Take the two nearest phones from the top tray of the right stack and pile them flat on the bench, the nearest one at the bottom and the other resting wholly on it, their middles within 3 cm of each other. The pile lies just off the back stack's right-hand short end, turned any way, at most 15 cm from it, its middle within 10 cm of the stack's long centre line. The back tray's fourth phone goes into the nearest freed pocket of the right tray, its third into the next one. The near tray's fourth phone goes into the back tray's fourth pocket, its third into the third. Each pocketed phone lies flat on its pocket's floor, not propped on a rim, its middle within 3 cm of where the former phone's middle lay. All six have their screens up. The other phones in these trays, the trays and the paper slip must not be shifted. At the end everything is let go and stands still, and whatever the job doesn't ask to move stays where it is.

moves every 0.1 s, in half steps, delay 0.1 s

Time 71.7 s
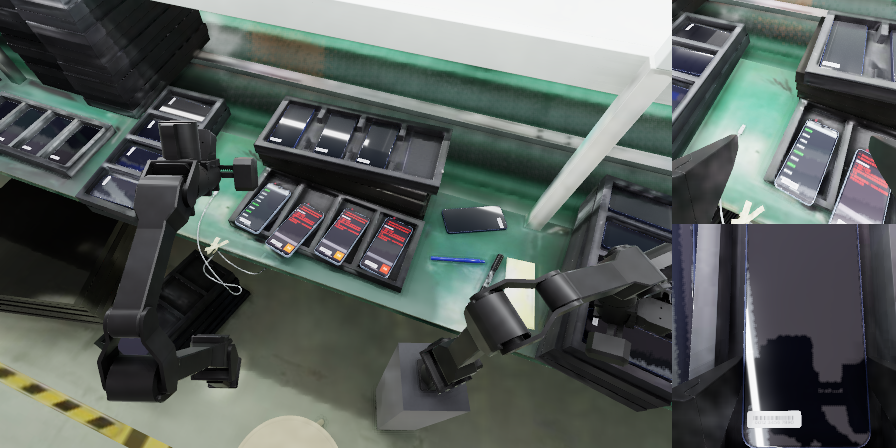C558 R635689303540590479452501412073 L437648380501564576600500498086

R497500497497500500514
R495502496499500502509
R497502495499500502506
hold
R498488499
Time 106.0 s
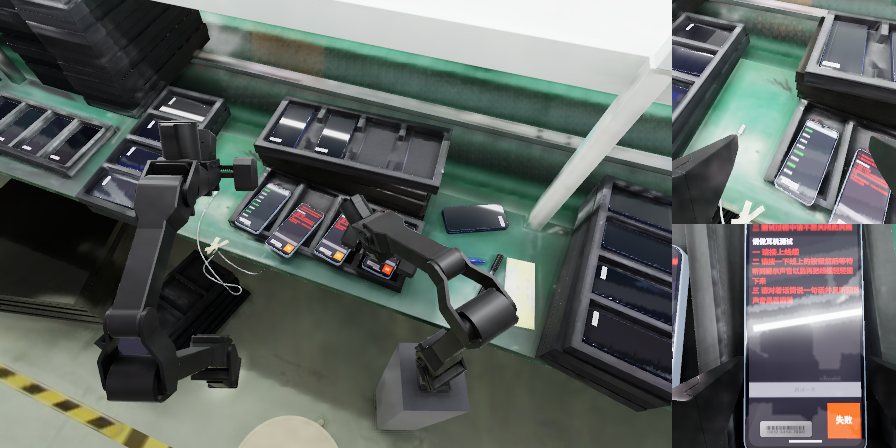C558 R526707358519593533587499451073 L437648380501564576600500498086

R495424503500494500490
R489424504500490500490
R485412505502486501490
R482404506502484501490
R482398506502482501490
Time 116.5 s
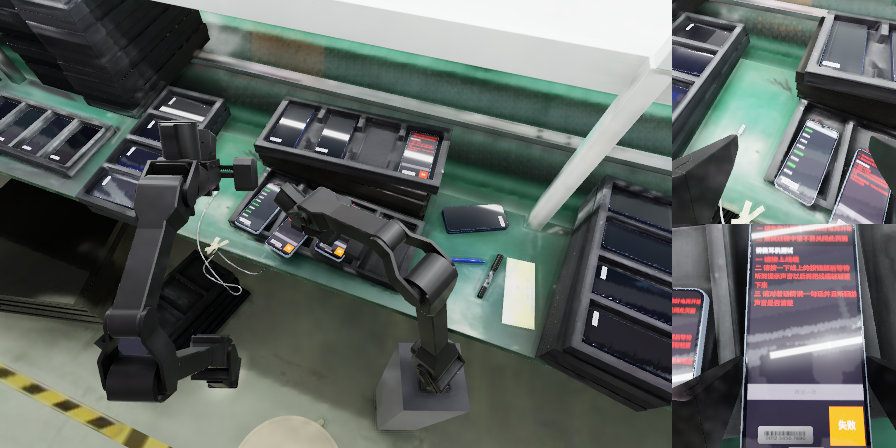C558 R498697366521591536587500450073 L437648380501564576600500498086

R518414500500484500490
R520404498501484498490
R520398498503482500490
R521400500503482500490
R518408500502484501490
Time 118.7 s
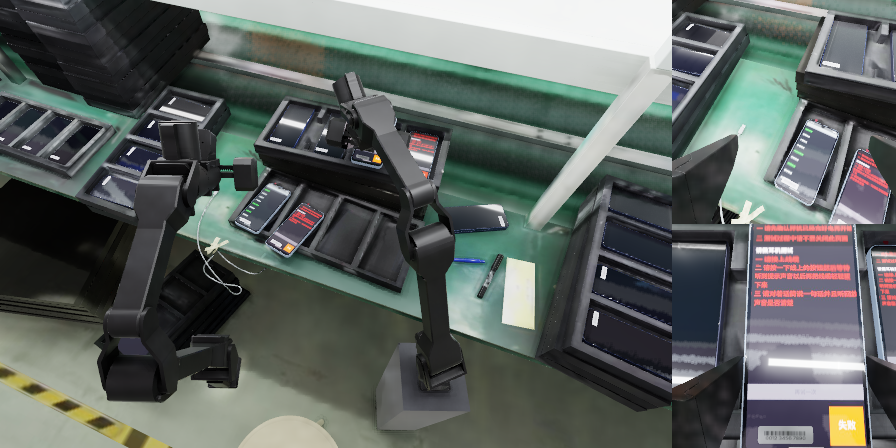C558 R518668412517583553595500470073 L437648380501564576600500498086

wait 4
R505504507499500502490
R505512515496500502490
R508514518
R506514518494500500490
R507514516
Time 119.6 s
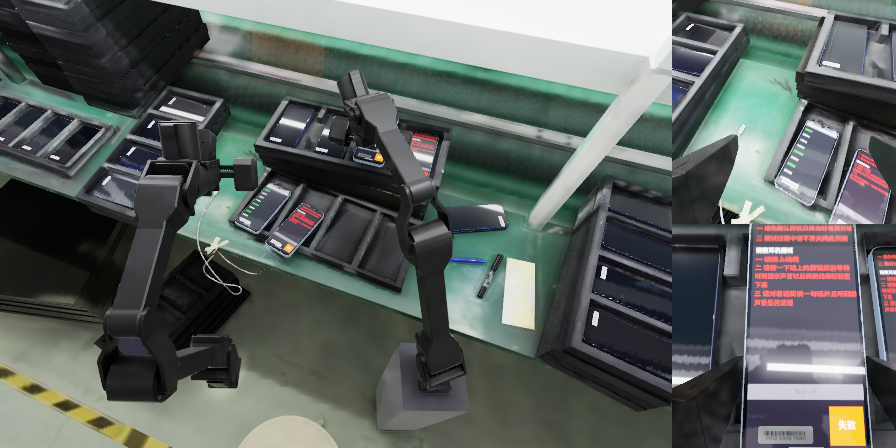C558 R519670415517584552595500469073 L437648380501564576600500498086

R505516515494500500490
R503524508
R500524503
R500528500497500500490
R500524500496500502490
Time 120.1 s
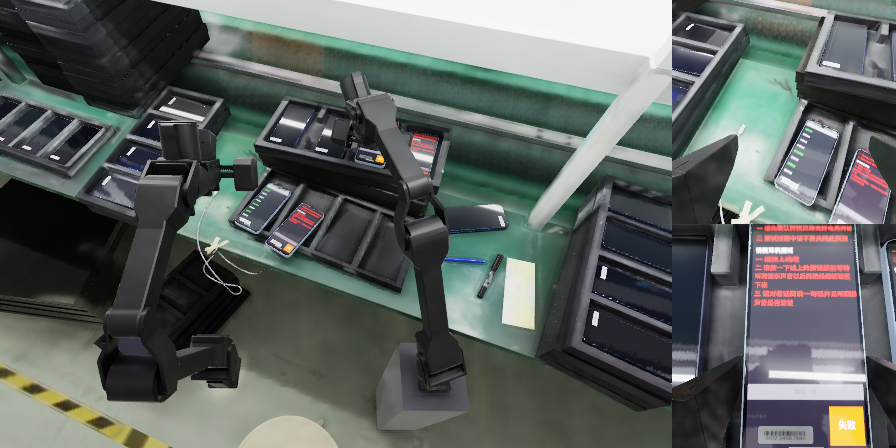C558 R520674417517586549595499469073 L437648380501564576600500498086

R498522499
R500518500
R500516500
R500514500
R500506500
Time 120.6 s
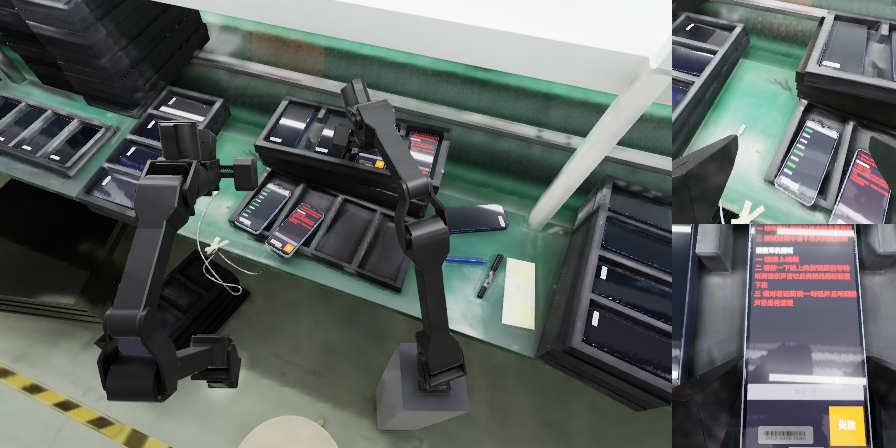C558 R521679417516586548595500469073 L437648380501564576600500498086

R500506500
R501506498497500500514
R501506498497498500514
R503504497497500500511
R500506497
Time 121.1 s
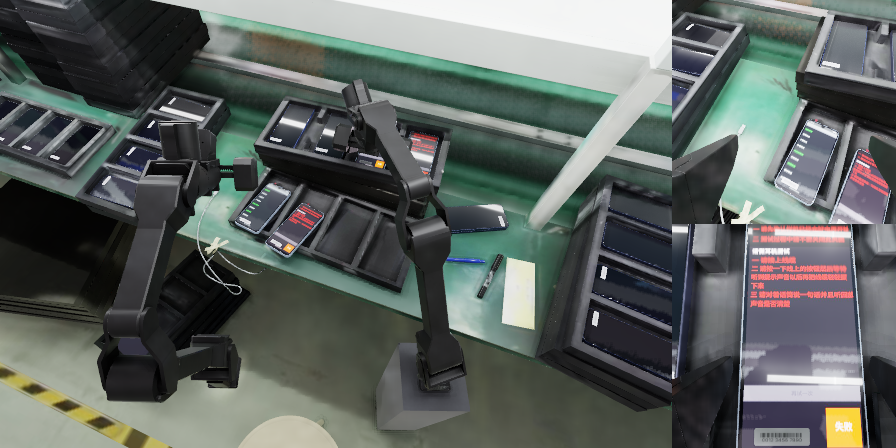C558 R521679417516587548595500469087 L437648380501564576600500498086

R500488500
R498476499
R500454487503500500500
R501444477504500498500
R501436459
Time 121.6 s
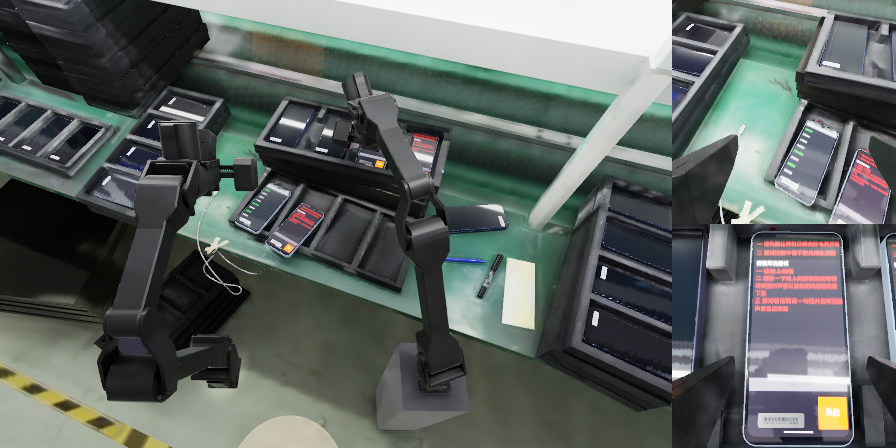C558 R521671415516586549595500469085 L437648380501564576600500498086

R500430445503500500500
R500434442
R502440446501500498500
R500466469
R499490489
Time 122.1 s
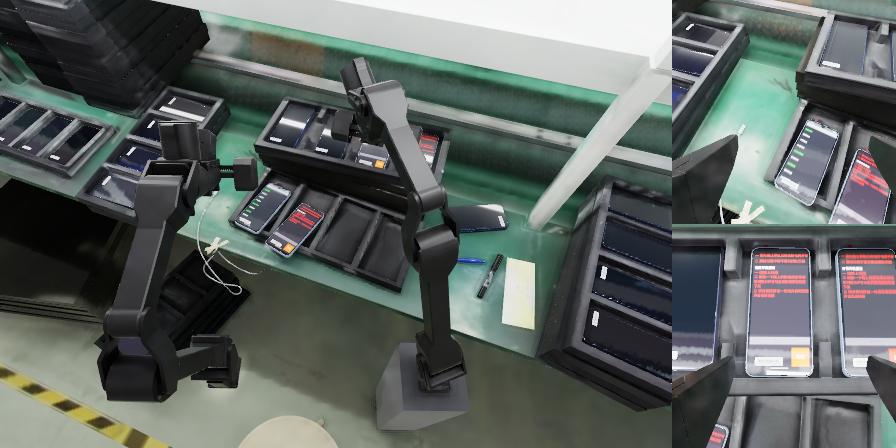C558 R521655403517584551595500469085 L437648380501564576600500498086

hold
R500504500
hold
hold
hold
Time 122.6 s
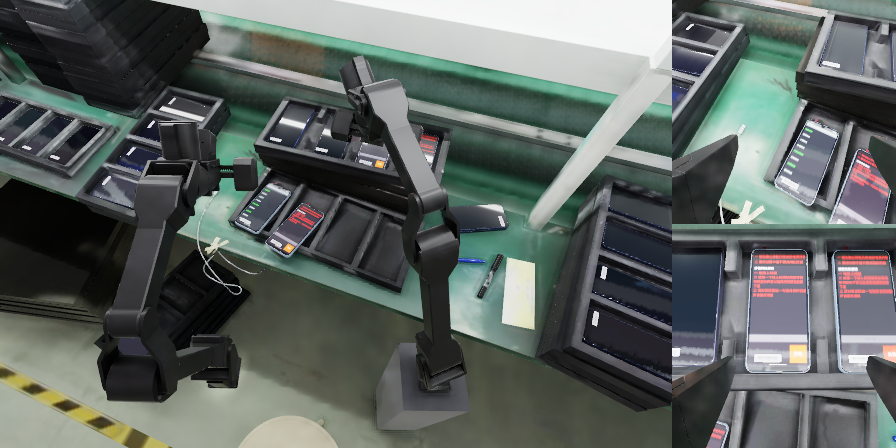C558 R521655403517585551595500469085 L437648380501564576600500498086

hold
hold
hold
hold
hold
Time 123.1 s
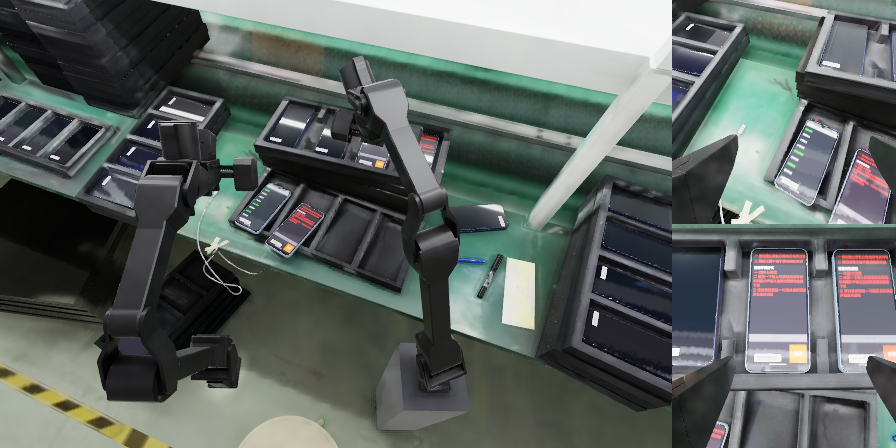C558 R521655403517585550595500469085 L437648380501564576600500498086

hold
hold
hold
hold
hold
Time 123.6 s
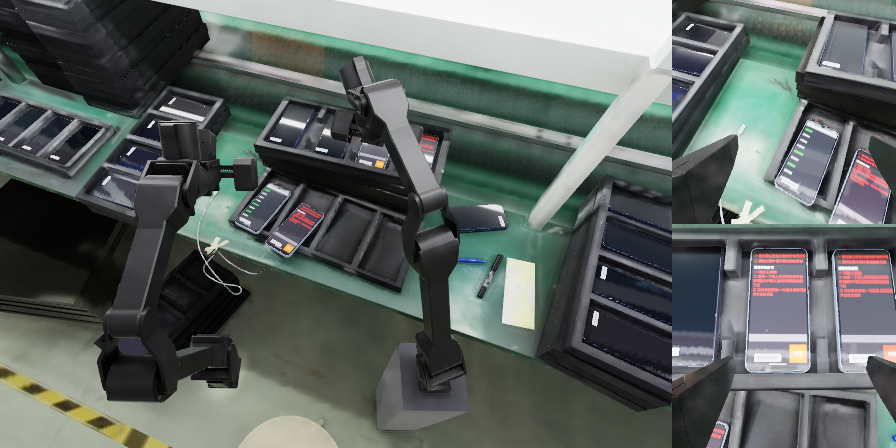C558 R521655403517585550595500469085 L437648380501564576600500498086

done
